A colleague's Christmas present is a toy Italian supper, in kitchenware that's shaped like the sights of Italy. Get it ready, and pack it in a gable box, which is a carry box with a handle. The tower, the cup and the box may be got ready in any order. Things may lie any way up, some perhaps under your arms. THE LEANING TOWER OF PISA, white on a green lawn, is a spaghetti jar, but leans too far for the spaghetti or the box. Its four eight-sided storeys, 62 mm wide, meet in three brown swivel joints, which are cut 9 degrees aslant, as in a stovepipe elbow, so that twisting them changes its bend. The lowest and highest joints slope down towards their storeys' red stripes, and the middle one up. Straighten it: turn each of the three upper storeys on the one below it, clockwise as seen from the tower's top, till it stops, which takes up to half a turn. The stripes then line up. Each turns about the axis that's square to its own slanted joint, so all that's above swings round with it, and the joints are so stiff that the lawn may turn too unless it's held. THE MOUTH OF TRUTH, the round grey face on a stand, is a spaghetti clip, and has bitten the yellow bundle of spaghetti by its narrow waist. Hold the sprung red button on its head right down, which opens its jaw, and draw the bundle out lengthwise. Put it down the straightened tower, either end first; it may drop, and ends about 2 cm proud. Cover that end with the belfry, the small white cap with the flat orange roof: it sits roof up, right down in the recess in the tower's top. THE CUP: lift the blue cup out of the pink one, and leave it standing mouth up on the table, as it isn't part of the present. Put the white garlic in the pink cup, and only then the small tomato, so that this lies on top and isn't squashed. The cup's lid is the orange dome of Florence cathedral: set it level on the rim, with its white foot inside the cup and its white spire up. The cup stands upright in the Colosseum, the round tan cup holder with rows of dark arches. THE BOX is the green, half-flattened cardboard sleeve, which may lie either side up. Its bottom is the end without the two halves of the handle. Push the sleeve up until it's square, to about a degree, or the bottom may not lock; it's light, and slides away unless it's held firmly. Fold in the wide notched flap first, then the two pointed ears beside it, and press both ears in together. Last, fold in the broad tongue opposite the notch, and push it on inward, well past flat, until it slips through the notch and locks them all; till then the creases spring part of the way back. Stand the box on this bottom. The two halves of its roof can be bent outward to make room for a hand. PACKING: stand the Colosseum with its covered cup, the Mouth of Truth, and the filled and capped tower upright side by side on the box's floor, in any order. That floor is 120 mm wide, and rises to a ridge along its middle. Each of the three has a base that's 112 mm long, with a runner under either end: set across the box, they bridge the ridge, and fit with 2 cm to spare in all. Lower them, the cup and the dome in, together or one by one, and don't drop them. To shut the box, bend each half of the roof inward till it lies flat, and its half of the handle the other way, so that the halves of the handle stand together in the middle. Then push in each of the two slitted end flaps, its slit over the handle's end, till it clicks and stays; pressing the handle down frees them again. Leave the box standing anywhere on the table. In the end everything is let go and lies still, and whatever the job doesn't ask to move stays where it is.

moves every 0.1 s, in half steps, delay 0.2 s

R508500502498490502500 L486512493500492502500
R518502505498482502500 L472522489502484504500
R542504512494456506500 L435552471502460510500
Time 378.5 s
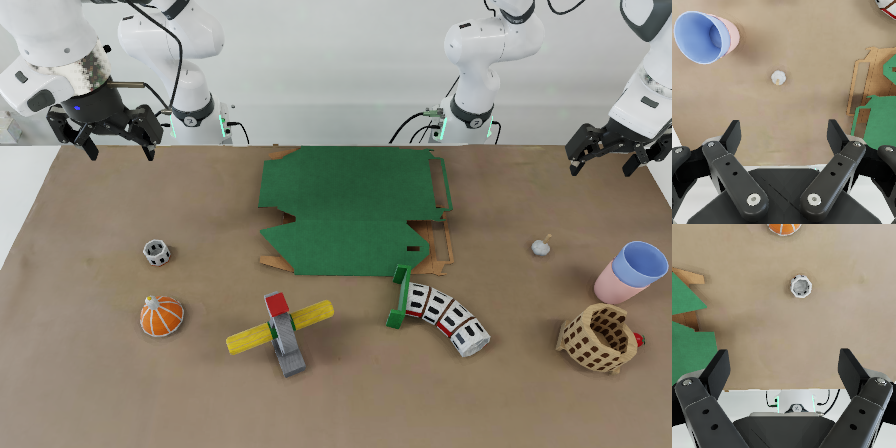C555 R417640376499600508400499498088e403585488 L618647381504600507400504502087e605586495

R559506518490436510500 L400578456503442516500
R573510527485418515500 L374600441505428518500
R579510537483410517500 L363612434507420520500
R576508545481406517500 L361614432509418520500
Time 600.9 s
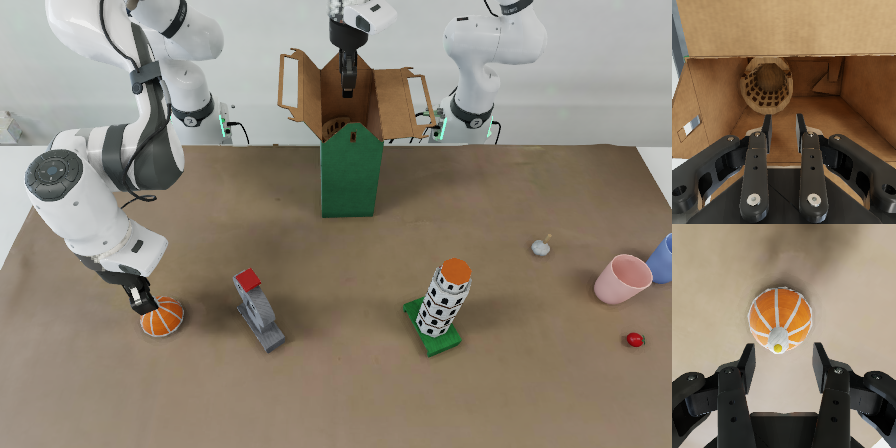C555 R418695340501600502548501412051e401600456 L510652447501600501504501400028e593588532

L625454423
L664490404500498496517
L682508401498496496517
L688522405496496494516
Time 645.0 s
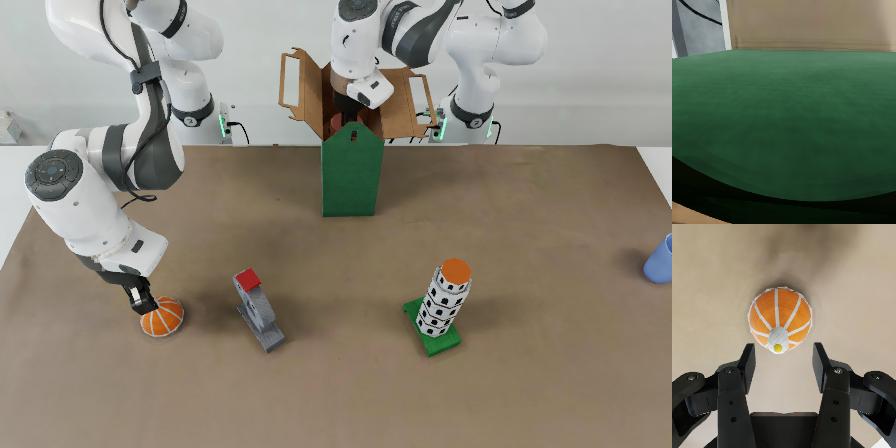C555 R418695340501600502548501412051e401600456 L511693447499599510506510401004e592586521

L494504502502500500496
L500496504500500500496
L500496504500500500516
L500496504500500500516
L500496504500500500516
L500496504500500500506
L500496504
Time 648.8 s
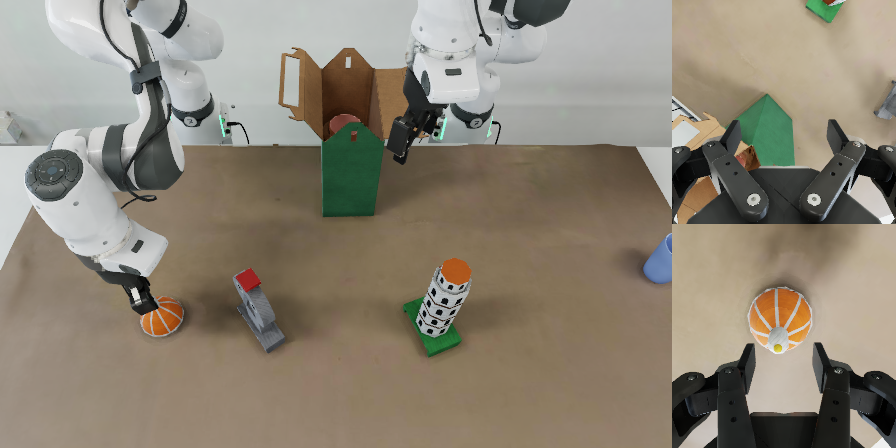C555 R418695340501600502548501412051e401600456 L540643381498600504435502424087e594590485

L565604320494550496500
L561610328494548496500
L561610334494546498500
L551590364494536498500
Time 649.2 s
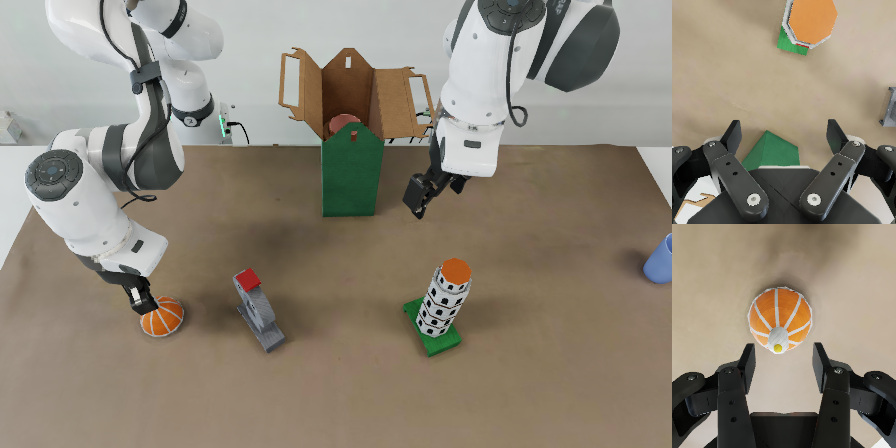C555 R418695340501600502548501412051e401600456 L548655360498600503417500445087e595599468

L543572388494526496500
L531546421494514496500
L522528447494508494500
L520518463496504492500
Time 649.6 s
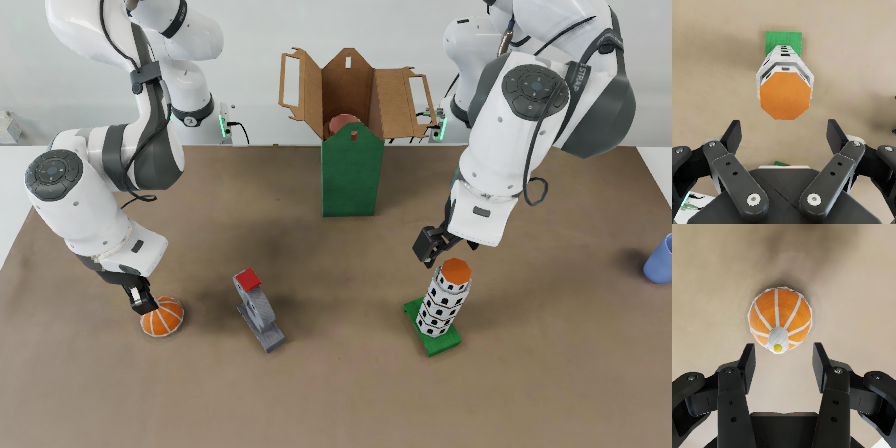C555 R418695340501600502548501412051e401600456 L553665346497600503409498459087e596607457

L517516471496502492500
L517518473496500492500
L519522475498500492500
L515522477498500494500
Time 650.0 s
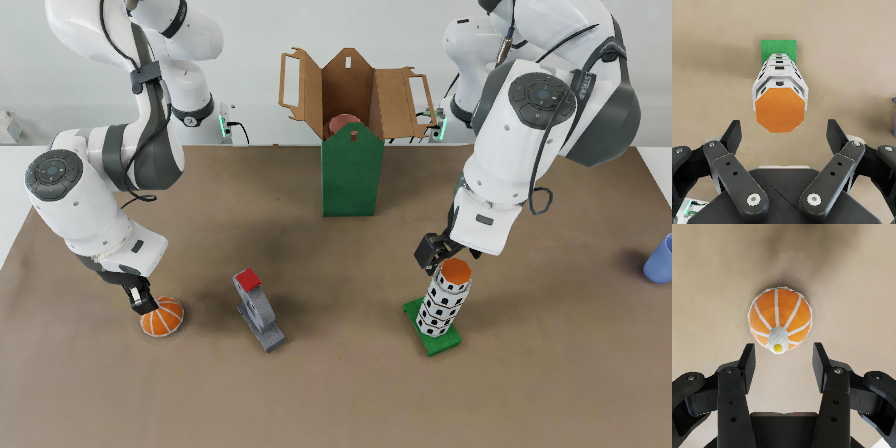C555 R418695340501600502548501412051e401600456 L554665344497600501408498460087e596609455

L509518482
L504510488
L502502496
L502494500
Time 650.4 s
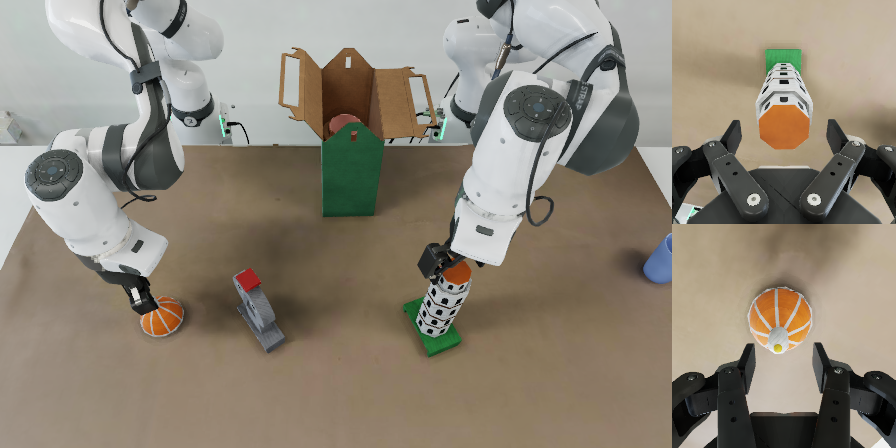C555 R418695340501600502548501412051e401600456 L555668341499600501408500460087e595611453

L502492504
L502494504
L502498506
L504498506
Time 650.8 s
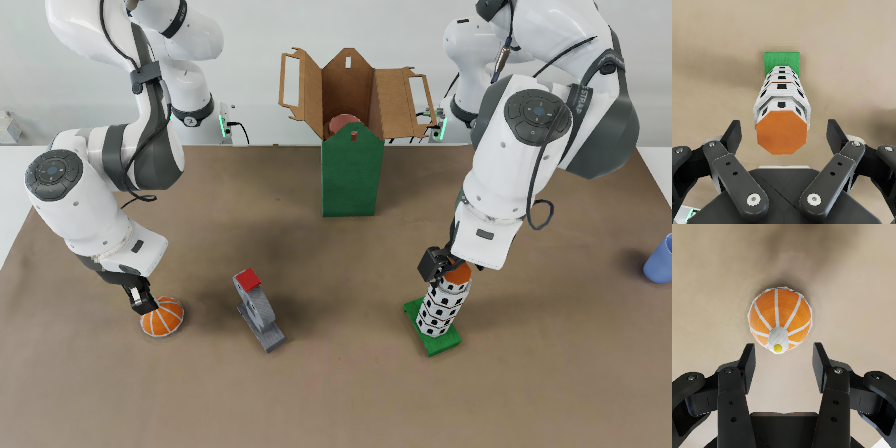C555 R418695340501600502548501412051e401600456 L555668340499600500408499460087e595612453

L504498506
L504498506
L504498506
L504498506
L504500506
L504500504
L502502504
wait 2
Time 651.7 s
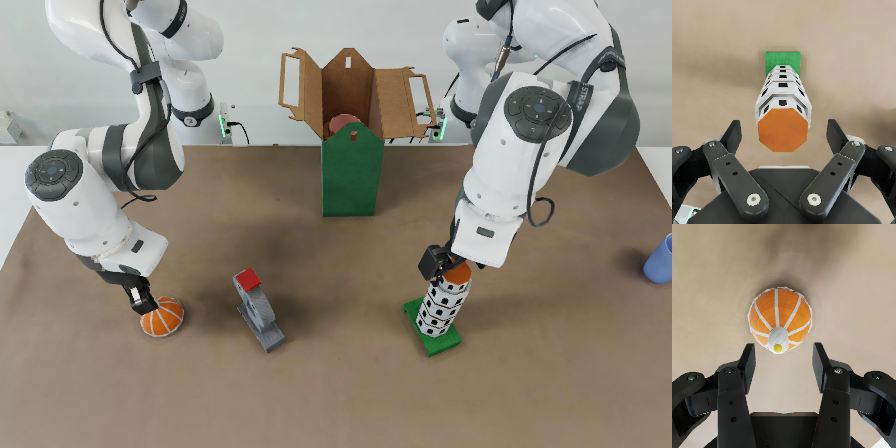C555 R418695340501600502548501412051e401600456 L555667341500600500408500460087e595611453

hold
hold
hold
hold
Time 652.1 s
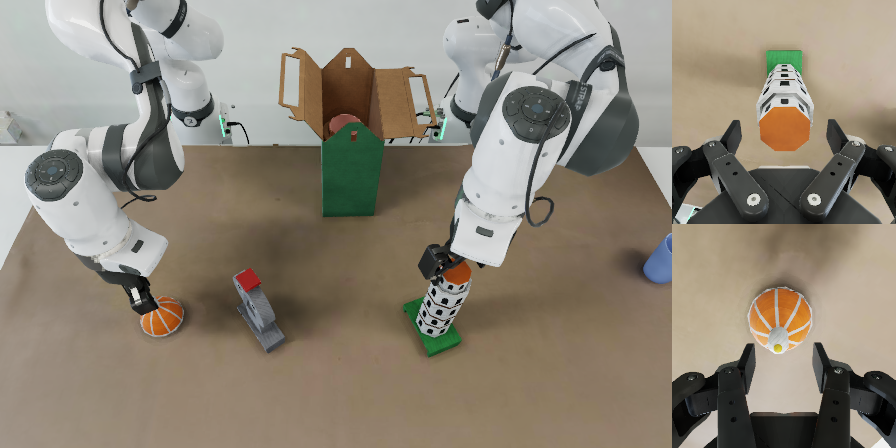C555 R418695340501600502548501412051e401600456 L556668341500600501408500461087e595611453

R500508502
R500514502500502502500
R500530504
R500544504
R500544504498504504500
R498540502498504504500
R498526498
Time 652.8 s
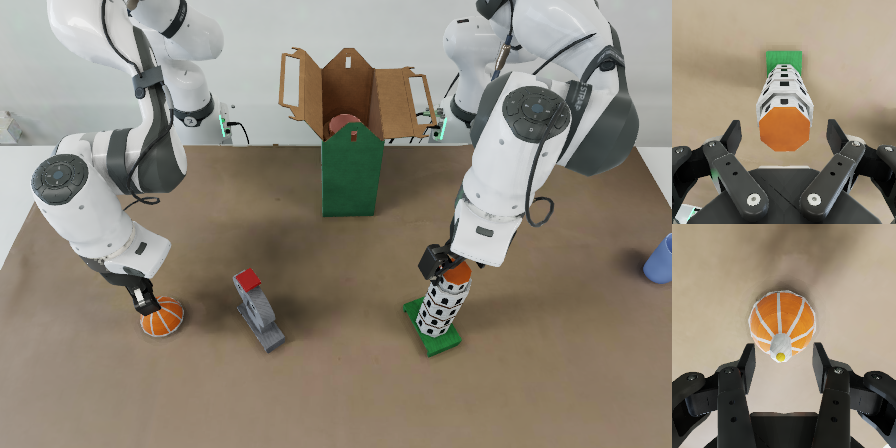C555 R419700342501600502548501413051e401600456 L556667341500600500408500461087e595611453

R496514494
R496506492
R496504492
R496504492
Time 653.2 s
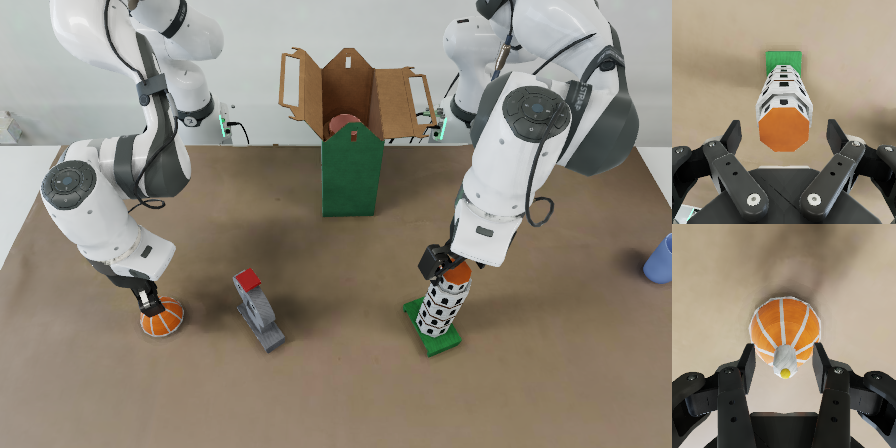C555 R419702343501600502548501412051e401600456 L555667341500600500408500461087e595611453

R496504492
R496504492
R496504492
R496504494
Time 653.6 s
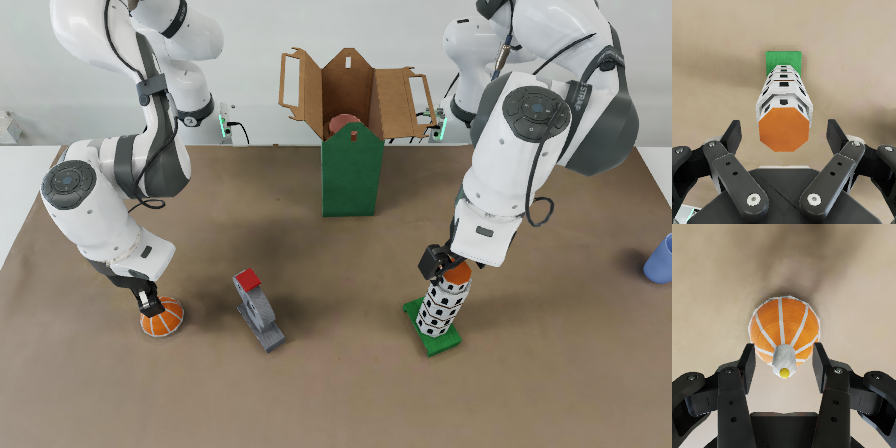C555 R419702342501600501547501412051e402600456 L555667341500600500408500461087e595611453

R498504494
R498504494500500500460
R500504494500500500460
R500504494500500500460
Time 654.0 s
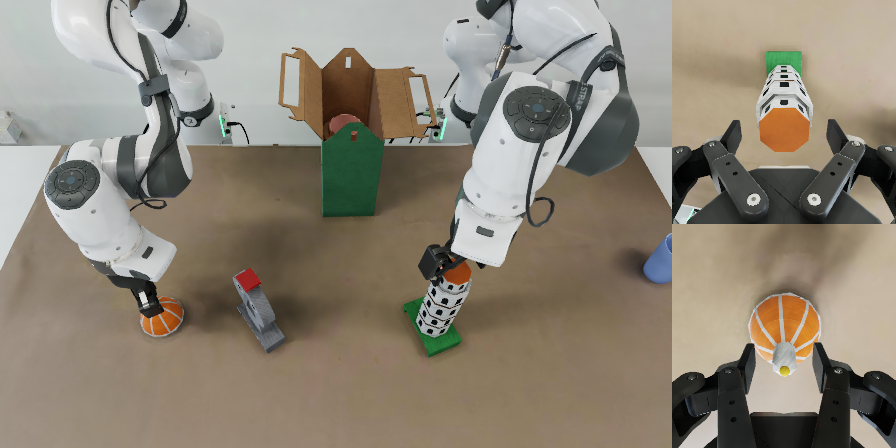C555 R418702342499600501547501412049e402600456 L556667341500600500408500460087e595611453

R500502496500500500467
R500500496500500500480
R500500496500500500480
R500500496500500500480
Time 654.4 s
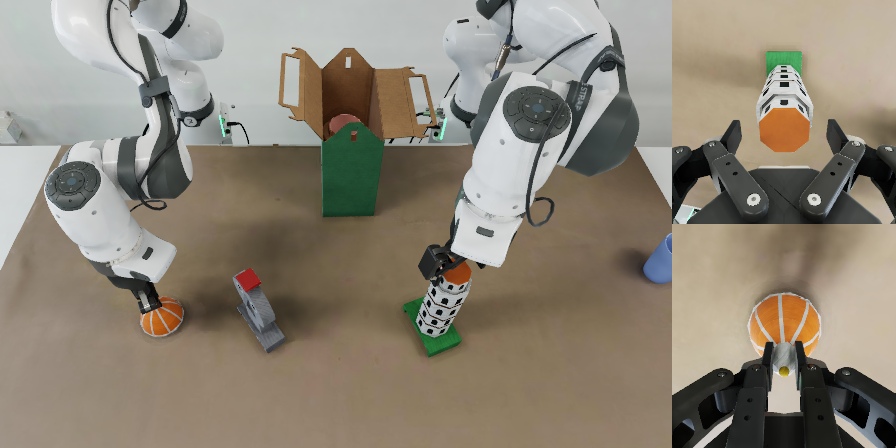C555 R418703342499600501547501412020e402601455 L556667341500600500408500460087e595611453

R500500496
hold
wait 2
R500488500
R502478500
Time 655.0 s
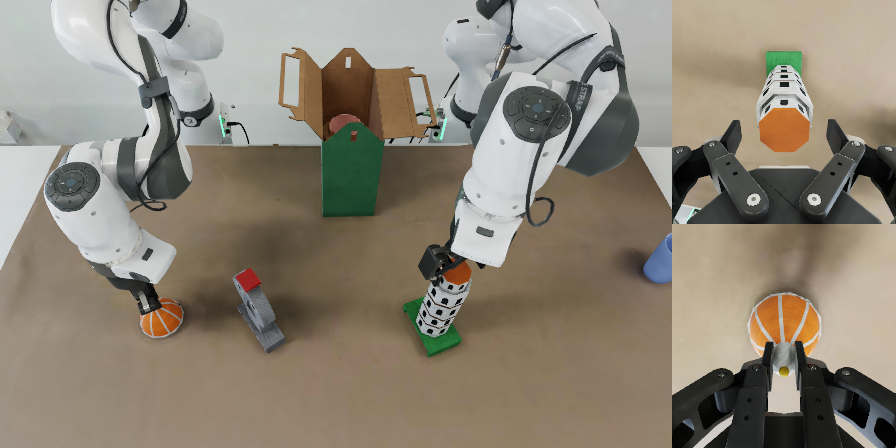C555 R418703341499600501547501412020e402601455 L556667341500600500408500460087e595611453

R512440512500496500490
R521408529502492500490
R544374560502484500490
R563348587502476500490
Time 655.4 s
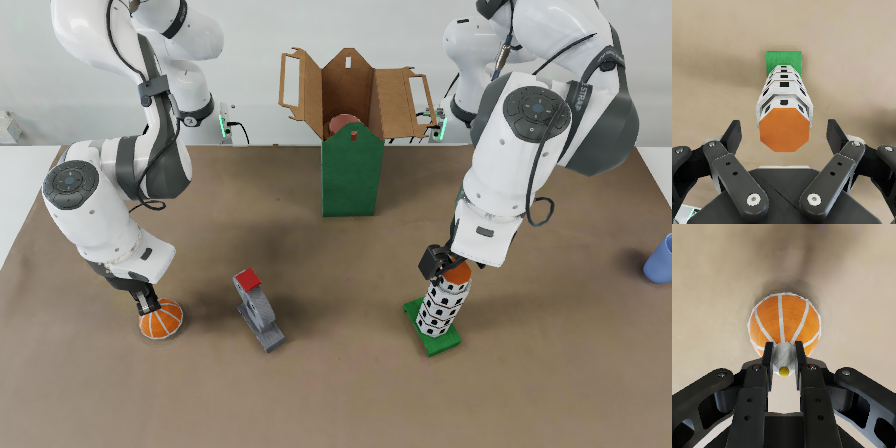C555 R419699340499600500547500412020e403600457 L556667341500600500408500460087e595611453

R576338607502470498490
R579338619502466498490
R577346625502464496490
R577356629504464494490
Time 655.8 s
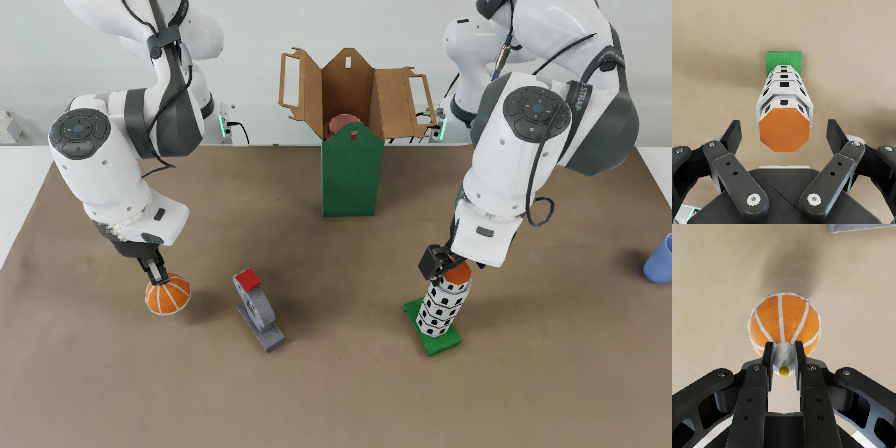C555 R429677348497600499556501417020e405594466 L556667341500600500408500460087e595611453

R575362629504464494490
R577364629504464494490
R579366627504464494490
R583364625504464494490
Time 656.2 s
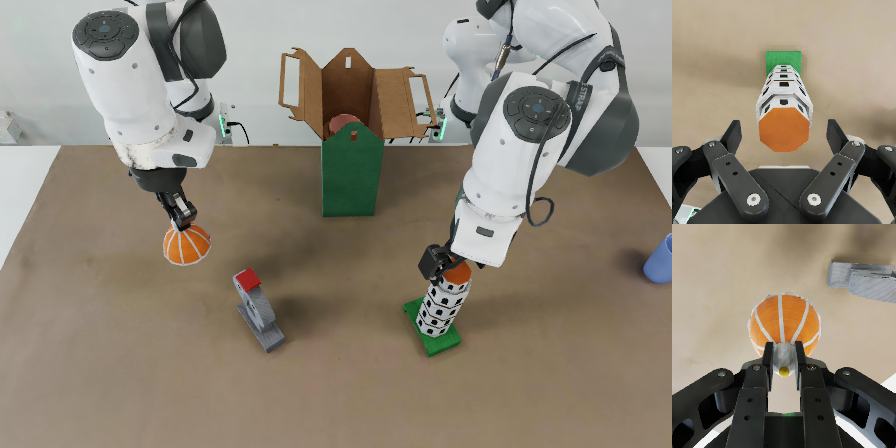C555 R441655363497600499568501426020e407588478 L555667341500600500408500460087e595611453

R587368626504462494490
R591372626504462494490
R597382630504460496490
R601390632504460496490
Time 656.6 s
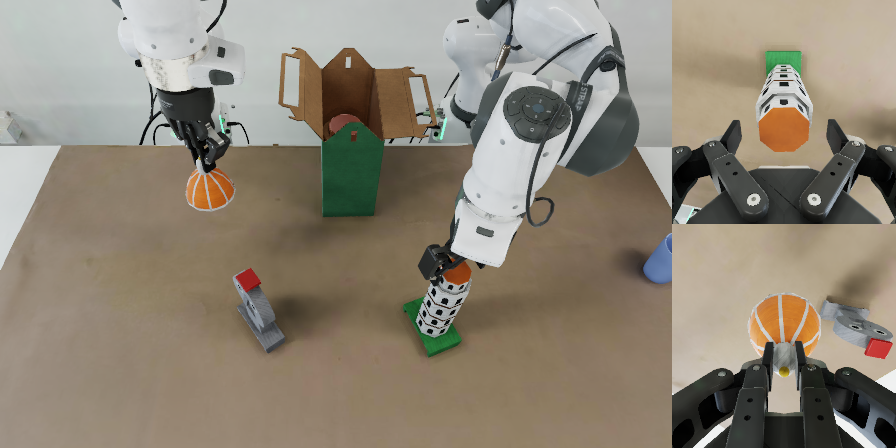C555 R453636378497600499578501437020e409586488 L555667341500600500408500460087e595611453

R605404638504460496490
R608414642504460494490
R610432649506460494490
R612444653506458496490
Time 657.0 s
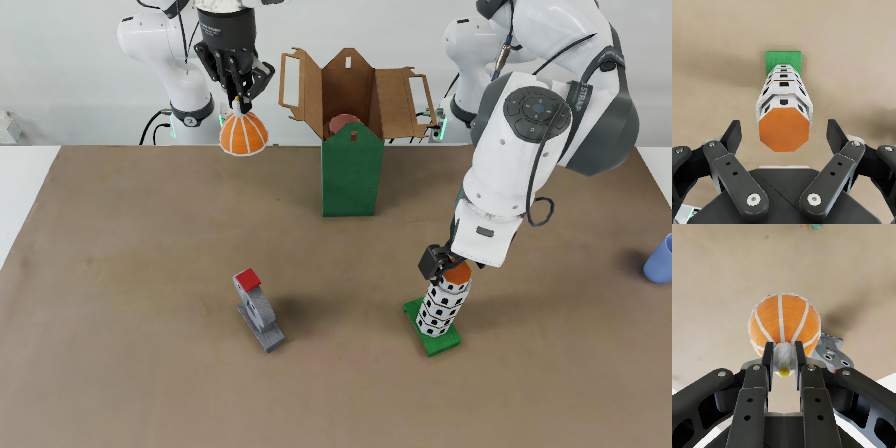C555 R469620396498600498587501451020e411585494 L555667341500600500408500460087e595611453

R612464657506460496490
R614478659504460498490
R614494661504462498490
R612506663504464498490
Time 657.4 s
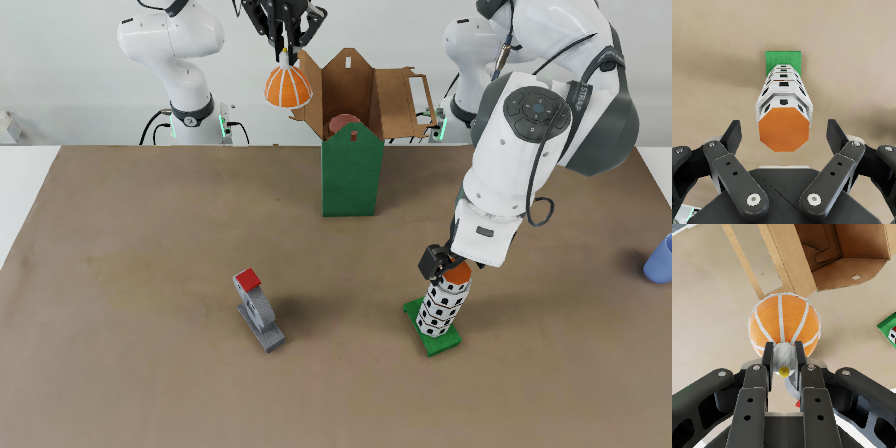C555 R488613415499600499595501467020e413585498 L555667341500600500408500460087e595611453

R608528660506464498490
R602550654506464500490
R573600619504464500490
R549642586504466500490
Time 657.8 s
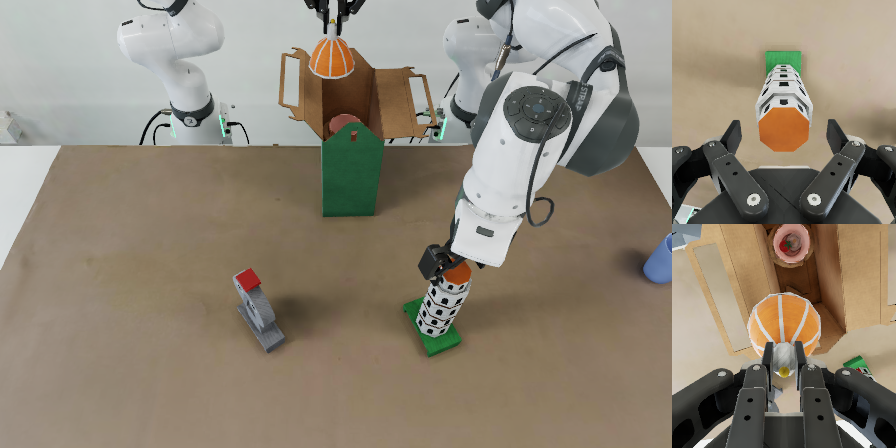C555 R506615436499600499599501486020e414585502 L555667341500600500408500460087e595611453

R516666559504472500490
R488672544502476500490
R474658545500484498490
R468646551498490498490
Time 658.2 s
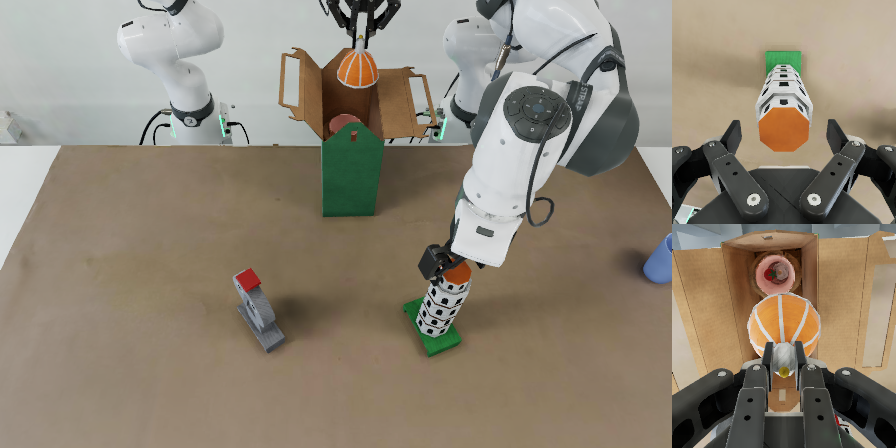C555 R515635445499600501600501499020e414584506 L555667341500600500408500460087e595611453

R466632555498494498490
R468624557498494498490
R468600549498494498490
R470576539
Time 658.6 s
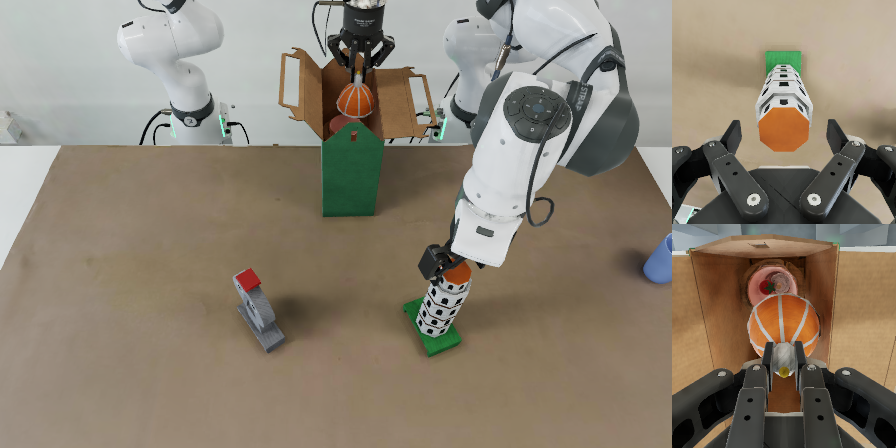C555 R515655450498600502600502502020e412584510 L555667341500600500408500460087e595611453

R473544529
R477522521
R479510517
R481506517
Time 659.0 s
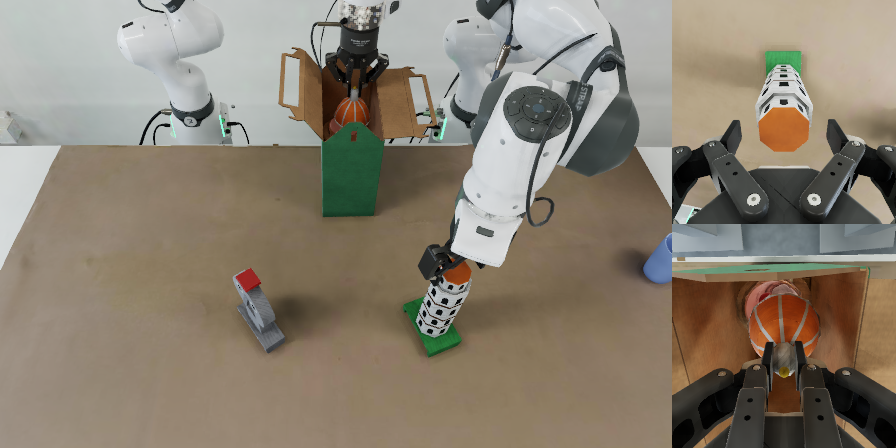C555 R514664453498600501600502502020e412584513 L555667341500600500408500460087e595611453

R479506517
R479506517
R479506513
R482502507
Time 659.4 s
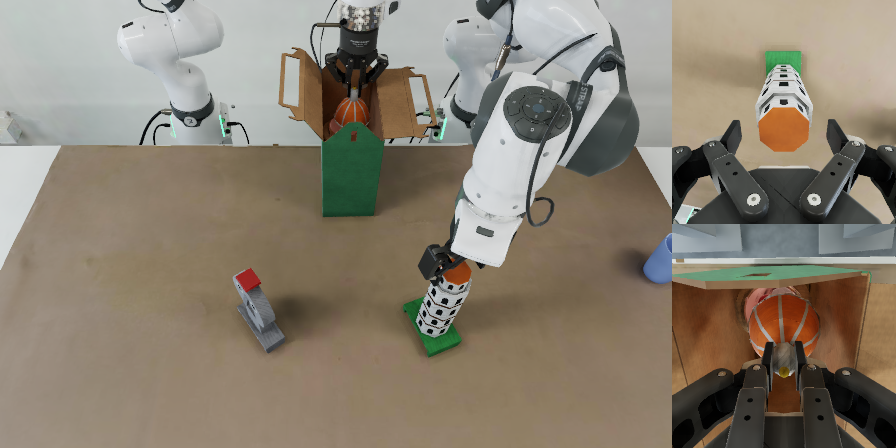C555 R514665454499600502600501503020e411584514 L555667341500600500408500460087e595611453

R486498501
R494498500
hold
R504500500
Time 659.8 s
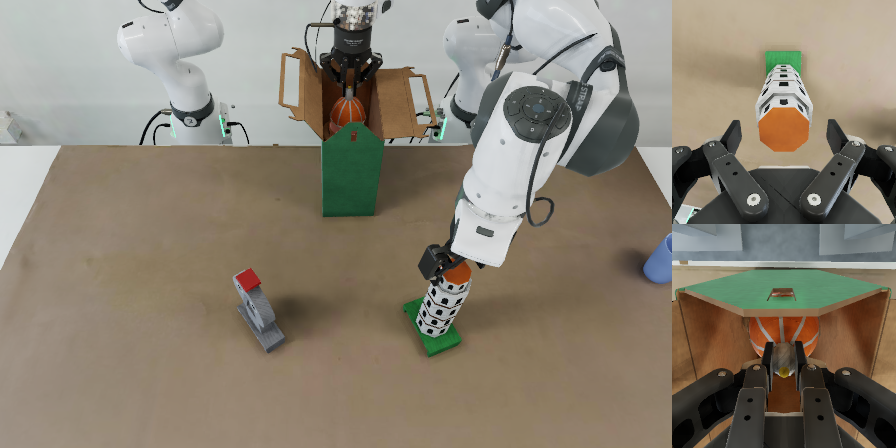C555 R511665455499600501600501504020e409585518 L555667341500600500408500460087e595611453

R506500500
R506500498
R506500498
R506500500
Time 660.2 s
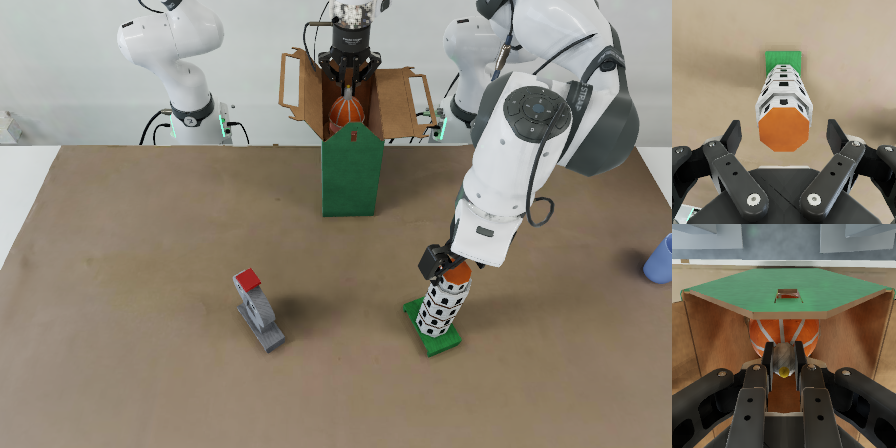C555 R510665455499600500600501504020e409585519 L555667341500600500408500460087e595611453

R506500500
R506500500
R506500500
R506500500
R506500500
R506500500
R506498500
R506498500
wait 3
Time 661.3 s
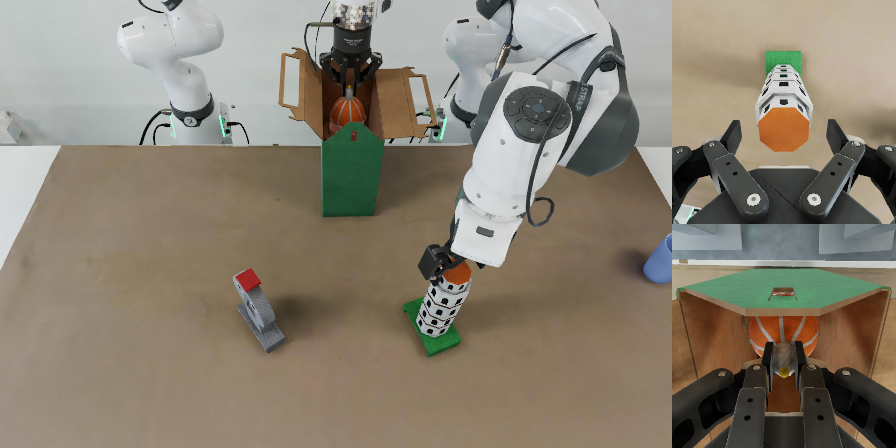C555 R511665455500600501600500504020e410585518 L555667341500600500408500460087e595611453

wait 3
R494502502
R494504504502502502490
R492508506504502504490
R492510508506502504490
R492508506506502504490
R494506504
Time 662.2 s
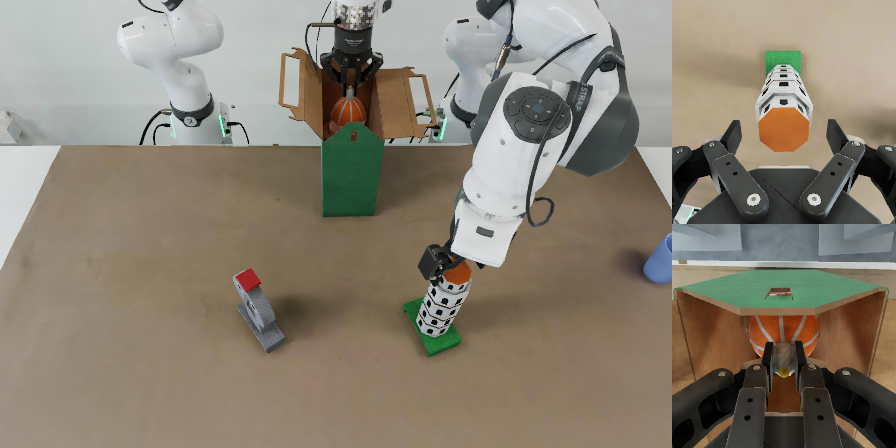C555 R511666455499600502600501505020e410585517 L555668341499600500408500460087e595611453

R496502504
R496500504
R496498502
R498498502
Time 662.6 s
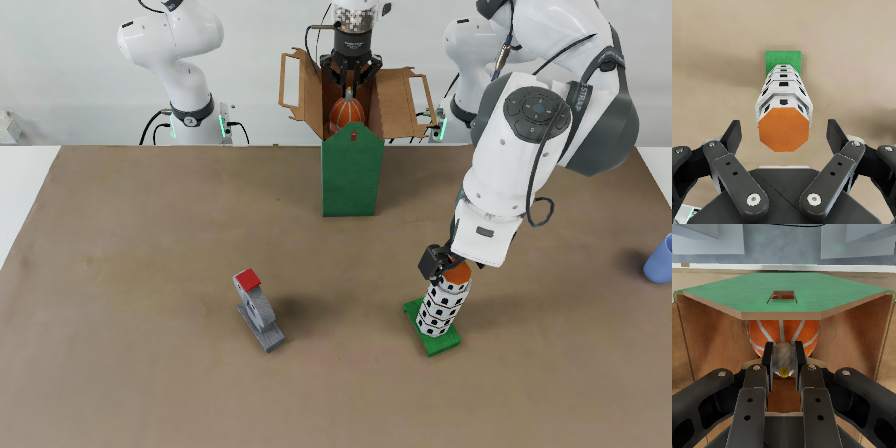C555 R511666455498600503600502505020e410585517 L555668341499600500408500460087e595611453

hold
hold
R500502500
R500506500
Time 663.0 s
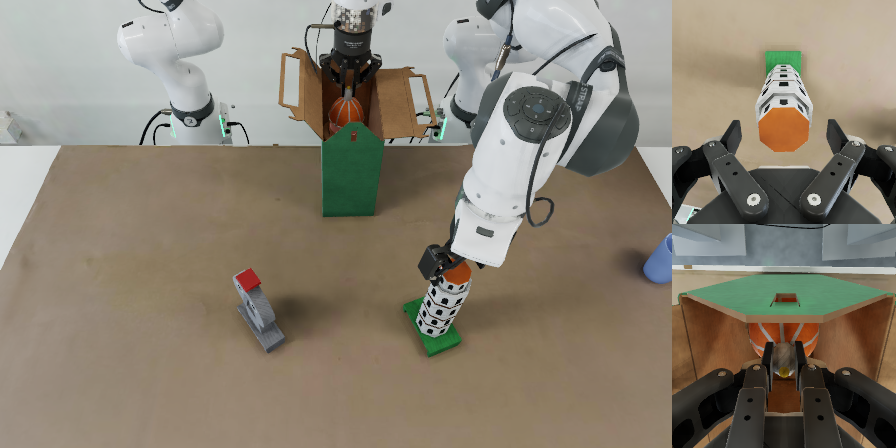C555 R511666456498600504600502505020e410585517 L555668341499600500408500460087e595611453

R500510498
R500516498
R500522498
R500526498
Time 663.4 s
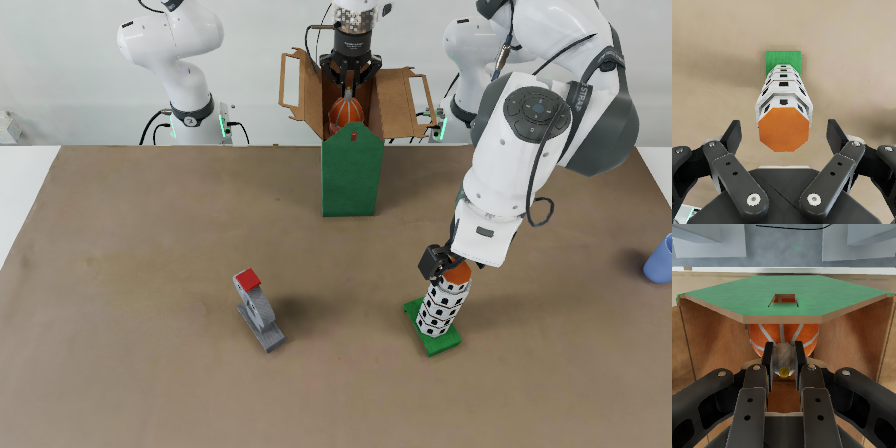C555 R511667456497600504600502504020e411585516 L555668341499600500408500460087e595611453

R500530498
R500534498
R500536498
R500536498494500498490
